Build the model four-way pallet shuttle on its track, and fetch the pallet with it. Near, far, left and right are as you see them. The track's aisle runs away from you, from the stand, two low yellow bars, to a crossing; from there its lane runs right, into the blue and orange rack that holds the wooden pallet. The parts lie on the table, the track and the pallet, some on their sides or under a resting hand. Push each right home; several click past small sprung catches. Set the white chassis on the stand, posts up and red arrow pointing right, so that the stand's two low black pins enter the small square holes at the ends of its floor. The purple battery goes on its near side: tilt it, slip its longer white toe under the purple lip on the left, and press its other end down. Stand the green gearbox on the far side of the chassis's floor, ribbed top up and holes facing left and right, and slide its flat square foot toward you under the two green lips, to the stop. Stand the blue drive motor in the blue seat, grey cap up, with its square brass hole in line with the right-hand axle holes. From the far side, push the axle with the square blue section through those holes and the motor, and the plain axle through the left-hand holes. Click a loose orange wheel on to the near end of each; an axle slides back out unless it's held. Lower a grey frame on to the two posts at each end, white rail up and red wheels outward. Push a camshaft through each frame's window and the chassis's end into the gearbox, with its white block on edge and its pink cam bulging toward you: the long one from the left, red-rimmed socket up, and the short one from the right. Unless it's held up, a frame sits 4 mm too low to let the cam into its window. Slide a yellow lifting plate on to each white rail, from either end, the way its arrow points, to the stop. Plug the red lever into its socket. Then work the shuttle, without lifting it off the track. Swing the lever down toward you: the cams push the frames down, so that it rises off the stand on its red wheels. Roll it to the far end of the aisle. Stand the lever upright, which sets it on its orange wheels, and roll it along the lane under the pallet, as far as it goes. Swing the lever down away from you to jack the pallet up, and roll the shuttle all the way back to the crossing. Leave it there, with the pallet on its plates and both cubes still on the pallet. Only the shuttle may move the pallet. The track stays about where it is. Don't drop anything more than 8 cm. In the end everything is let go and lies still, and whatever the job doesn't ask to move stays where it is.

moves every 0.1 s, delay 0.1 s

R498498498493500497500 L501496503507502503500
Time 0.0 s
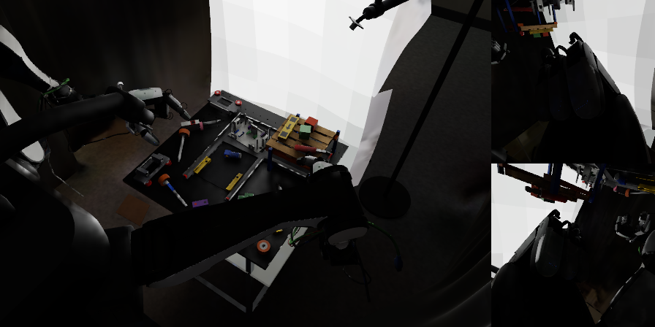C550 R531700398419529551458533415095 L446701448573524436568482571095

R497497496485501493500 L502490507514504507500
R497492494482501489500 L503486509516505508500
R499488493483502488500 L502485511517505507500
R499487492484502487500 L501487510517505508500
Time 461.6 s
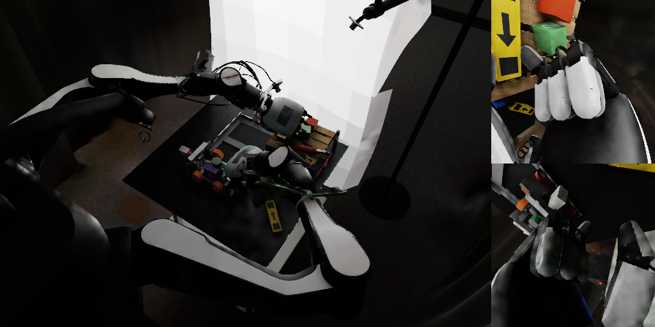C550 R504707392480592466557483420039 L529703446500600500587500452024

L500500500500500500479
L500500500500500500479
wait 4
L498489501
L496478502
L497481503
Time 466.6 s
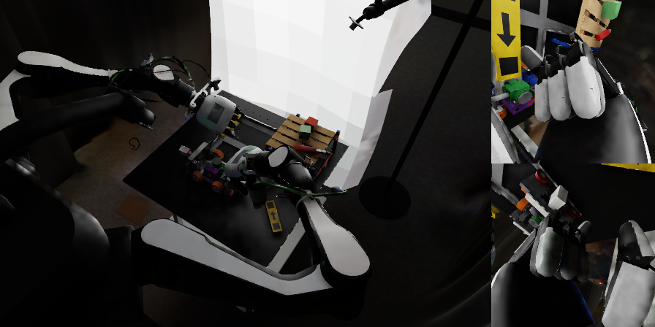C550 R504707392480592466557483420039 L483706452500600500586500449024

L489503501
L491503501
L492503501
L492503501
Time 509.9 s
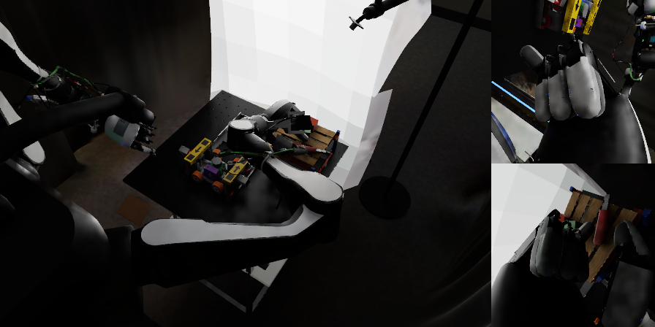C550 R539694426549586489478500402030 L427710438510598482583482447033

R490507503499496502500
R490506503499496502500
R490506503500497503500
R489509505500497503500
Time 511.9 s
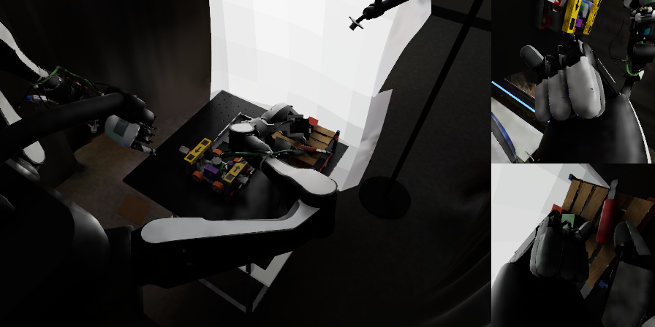C550 R538700430549587490480500402030 L427710438510598482583482447033

R489514502500497503500
R489513502499497502500
R489511502499496502500
R488510503499496503500
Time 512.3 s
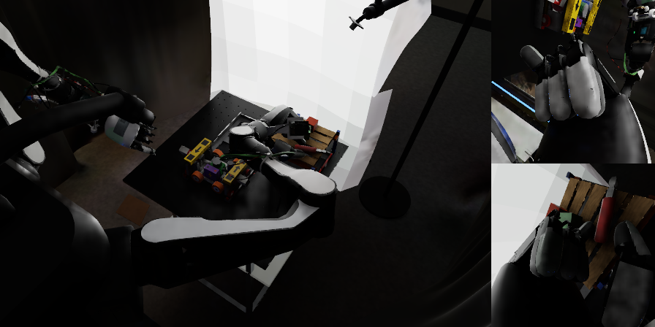C550 R538702430549587491481500402030 L427710438510598482583482447033

R489509502499497503500
R489509502499497503500
R489508502499497503500
R489508502499497503500
R489509502499497503500
R489509502499497503500
R489508502499497503500
R489508502499497503500
R489509502499497503500
R489509502499497503500
R489509502499497503500
R489508502499497503500
R489508502499497503500
R490508502499497503500
R489508502499497503500
R489508502499497503500
R490508502499497503500
R490508502499497503500
R490508502499497503500
R490508502499497503500
R489508502500497503500
R500500500500500500500
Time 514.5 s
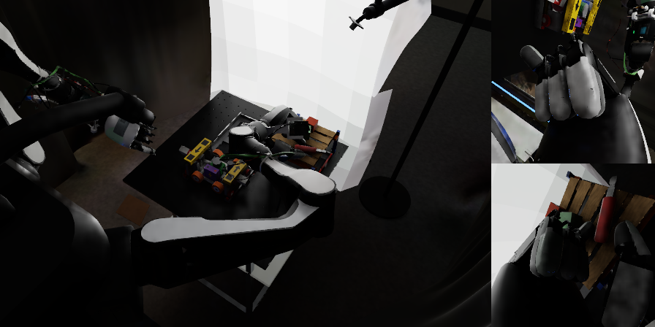C550 R538702431549587491481500402030 L427710438510598482583482447033

R500500500
hold
R498501500
R498501500
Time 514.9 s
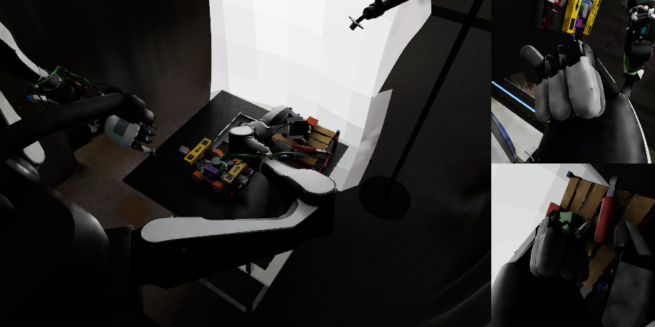C550 R538702431549587491481500402030 L427710438510598482583482447033

R498501500500499501468
R498501500500499501468
R500500500500500500480
R501499500500500499487
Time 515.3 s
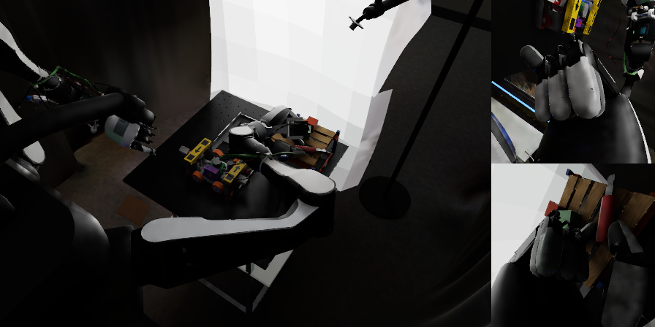C550 R538703431548587491481500402016 L427710438510598482583482447033

R501499500500500499487
R501499500500500500487
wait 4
R501489500
R500478500
R501481500
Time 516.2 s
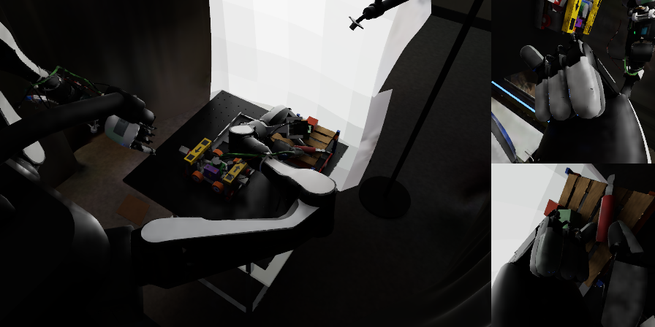C550 R537700431547588490482498402016 L427710438510598482583482447033

R503489500
R504497498
R504498498
R503497499
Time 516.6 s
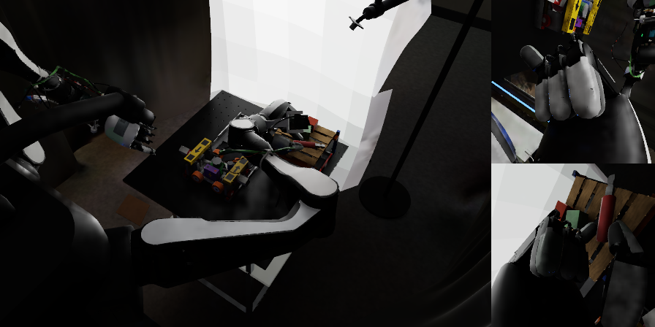C550 R537698431546588491482499402016 L427710438510598482583482447033

R503497499
R503497499
R503498498
R503498498
R503498499
R503498500
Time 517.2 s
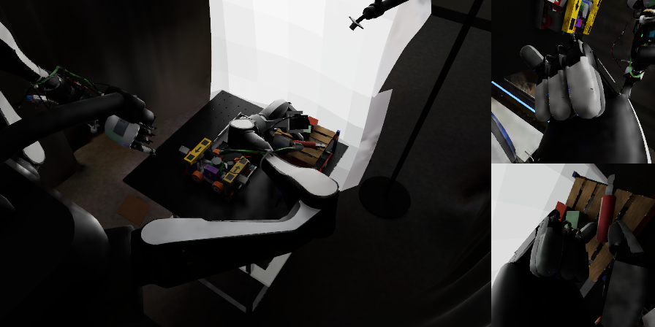C550 R537698431547588491482499402016 L427710438510598482583482447033

R503498500
R502499499
R502499499
R502498500
R502498500
R502499499
R502499499
R502498500
R502498500
R502499499
R502499499
R502498500
R502498500
R502499499
R495486500499498502490 L504503507502499496500
R488472500497495506490 L508506513504499491500
R488472502499496506490 L507507512503499493500
R485474501499496509490 L507509511502499493500
R481474500496494510490 L509508513504498491500
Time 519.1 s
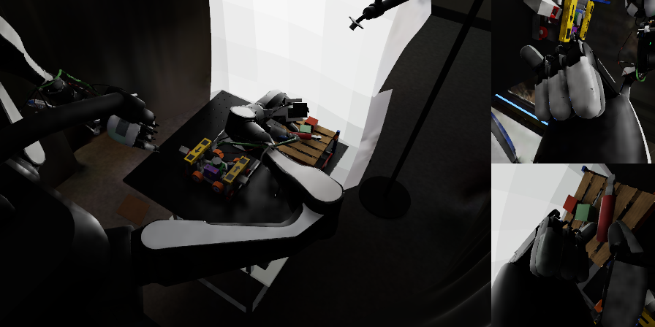C550 R532689431541590489489493401016 L431711443521597488581476447033

R482476501497495510490 L507509512503498493500
R478481502497494512490 L503507504500499497500
R474484501495492514490 L501503501
R470488502494491516490
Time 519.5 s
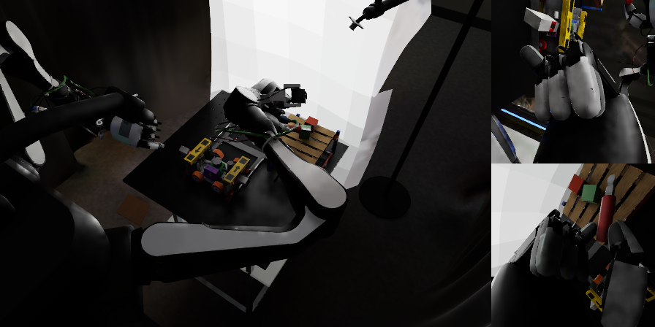C550 R523681431528595486501485401016 L433714445528596490580472448033

R470490503495491516490
R469494503494490515490
R468495504494490515490
R468496504494490516490
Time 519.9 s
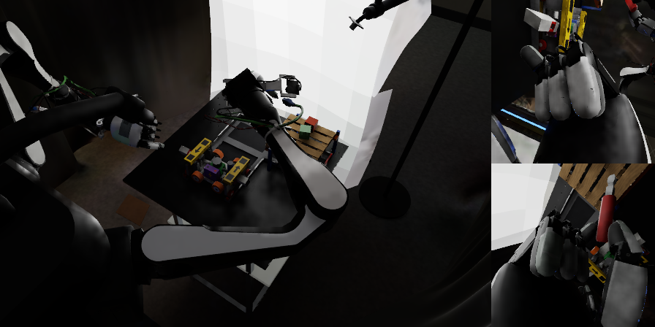C550 R511679432511598481519479404016 L433714445528596491580472448033

R468497504494490516490
R468497504494491515490
R468497504494491515490
R467498504494490515490
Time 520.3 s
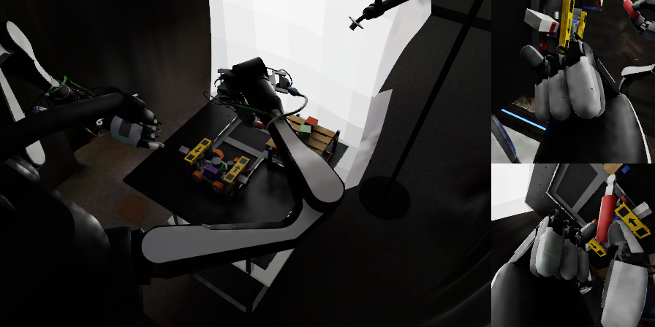C550 R499678433494596473536477410016 L432714446528596491580472448033

R467498503493490515490
R468499503493490515490
R467499503493490515490
R466501503492490515490
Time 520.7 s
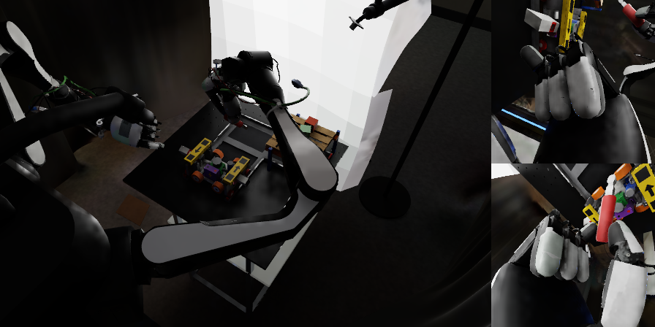C550 R487677435479591464553480418016 L432714446528596491581472448033

R464502504492489515490
R463504504492489515490
R462506503492489515490
R462511503492490515490
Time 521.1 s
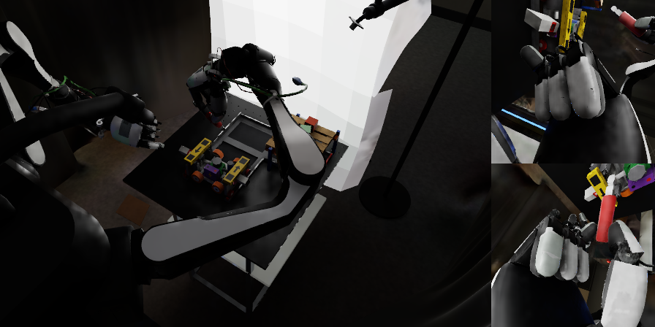C550 R475678436467582452568485428016 L432714446528596491581472448033

R462516503492490514490
R474512501494493509490
R480514500495494507490
R484517500497494507490
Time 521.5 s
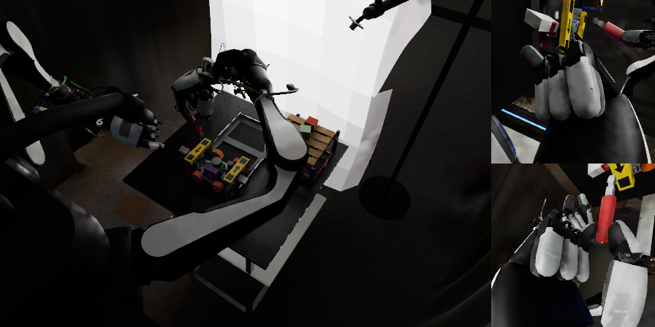C550 R464683437462573443577491437016 L432714446528596491581472448033

R486519501496495506490
R488516499496496505490
R491513499497497504490
R494511498498497503490
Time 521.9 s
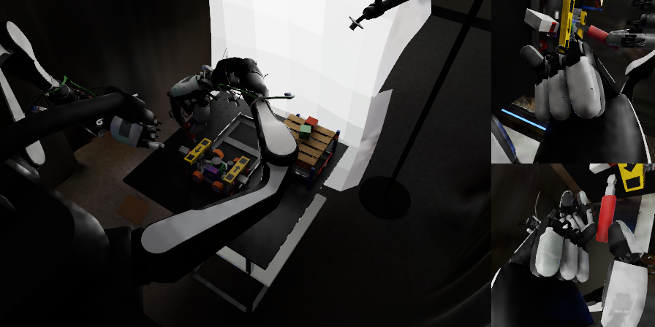C550 R460690438459567438581495441016 L432714446528596491581472448033

R497510499499498502490
R498509498498498502490
R498508498
R498508499499498501490
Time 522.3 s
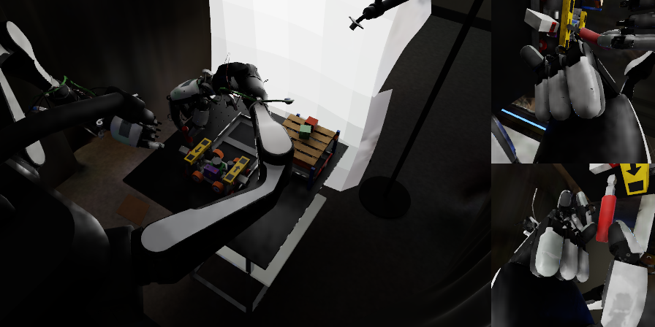C550 R460693437458565437582496443016 L432714446528596491581472448033

R498509499499498502490
R498506499
R499503499
R499501499
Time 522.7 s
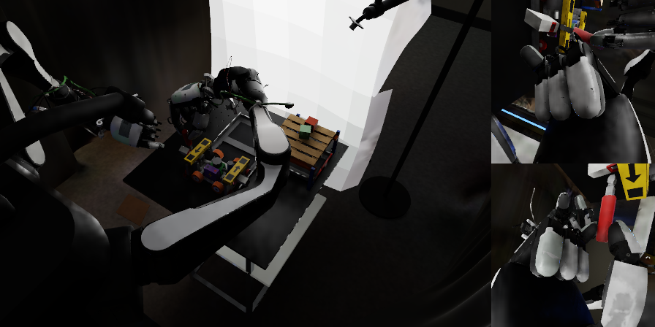C550 R459695437458564435583497444016 L432714446528596491581472448033

hold
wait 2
R498503497503498497490 L498499501
R496505495505498495490 L496499501
R496504494506498495490 L495500502
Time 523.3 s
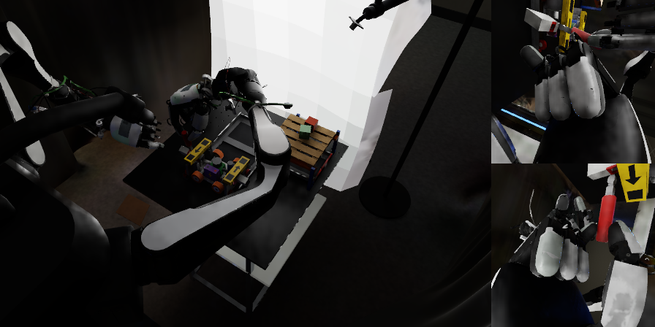C550 R458697436461567437584496445016 L432714446528596490580471448033

R497503494506499496490 L495500502
R500503496506500496490 L495499503
R500504496506500495490 L495499502
R500502497505500496490 L496499502
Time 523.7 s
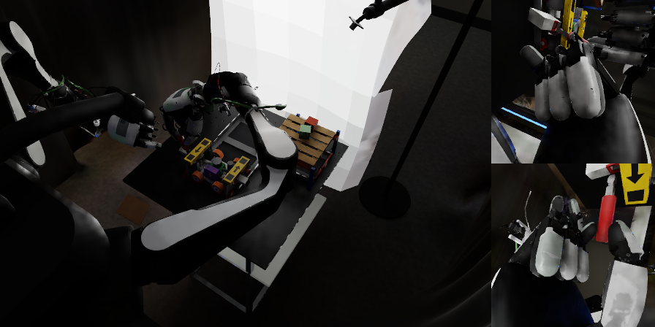C550 R456698434466574441584496446016 L430714446528596490580471448033

R501500498503500498490 L498499501
R502500500
R503500501
R502500501
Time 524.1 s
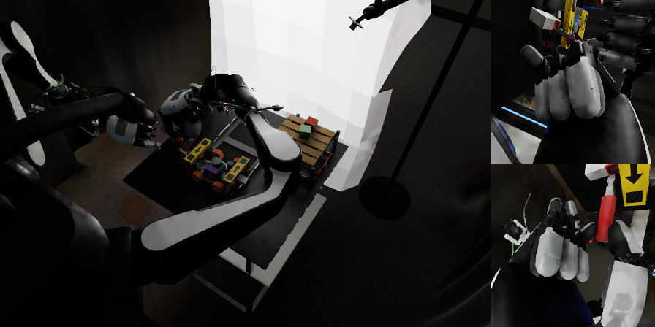C550 R456698434468576443584496446016 L429714447528596490581472448033

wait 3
R502500502
R503501503501501500490
R503503502
R502505502
R502506502
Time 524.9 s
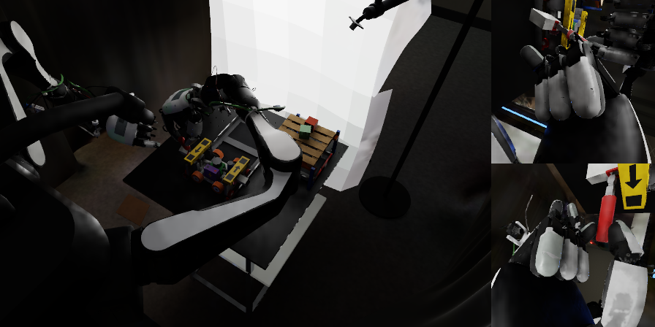C550 R457699435467577445584496446016 L429714447528596490581472448033

R501507502
R501508501
R501511502
R502509502
